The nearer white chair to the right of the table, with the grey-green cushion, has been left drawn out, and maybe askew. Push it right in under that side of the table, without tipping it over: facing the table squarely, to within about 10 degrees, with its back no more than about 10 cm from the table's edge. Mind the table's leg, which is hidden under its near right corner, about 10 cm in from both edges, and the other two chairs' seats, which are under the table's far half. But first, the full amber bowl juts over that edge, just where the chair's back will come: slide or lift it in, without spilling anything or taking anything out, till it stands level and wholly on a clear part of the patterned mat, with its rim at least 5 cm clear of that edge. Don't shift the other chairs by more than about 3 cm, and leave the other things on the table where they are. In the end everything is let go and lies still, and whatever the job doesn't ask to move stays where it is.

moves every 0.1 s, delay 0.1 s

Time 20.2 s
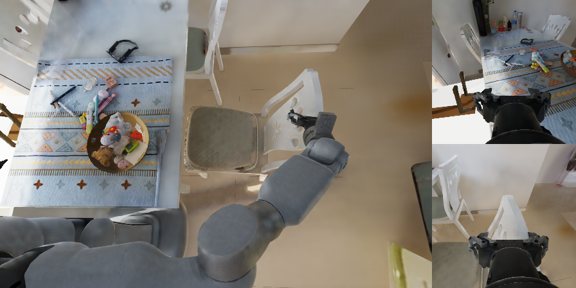C575 R574683332517567572598493483103e500593225 L276688287518560578598498479102e271635142

R468499507502495505500
R468499506501495505500
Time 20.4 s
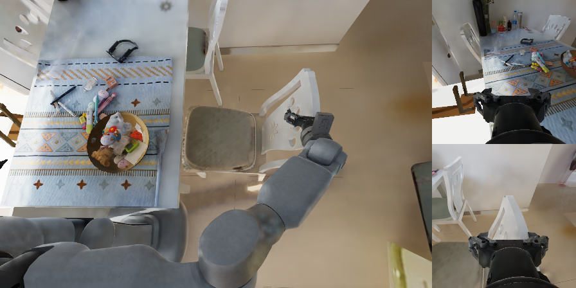C575 R571682332514567573599494485103e500593222 L276688287518560578598498479102e271635142

R468498507501495505500
R467497507502494505500
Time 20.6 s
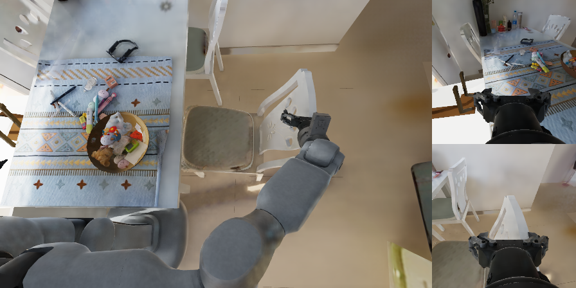C575 R567682332512567573599496487103e501593219 L276688287518560578598498479102e271635142

R466497507502494505500
R466497507502494505500
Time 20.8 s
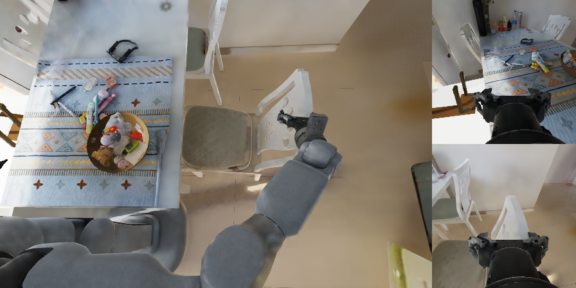C575 R563682332509567573599498490103e501594217 L276688287518560578598498479102e271635142

R466496507502494505500
R467496507502495504500
